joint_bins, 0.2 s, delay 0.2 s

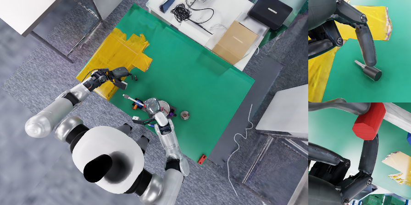R joints -39 -11 60 -84 54 22 -9, 343 35 154, 9 31 -95, 57 76 31, 18, tips 69 131 57, 54 126 141, 33 96 74, 11 104 76, -12 113 68. L joints -21 23 -17 -69 -40 -22 -20, 424 251 89, 2 -54 -84, -88 39 -28, 39, tips 50 -124 95, 3 -139 150, -10 -96 73, -31 -98 75, -50 -97 68. Camera 291 -68 1117, 11 7 -99, 59 -80 1

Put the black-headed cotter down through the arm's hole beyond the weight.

128 128 128 128 128 128 128 22 128 128 128 128 128 128 128 128 128 128 128 128 128 128 128 122 127 119 131 114 131 133 116 128 128 128 128 128 128 128 128 128 128 128 128 128 128 128
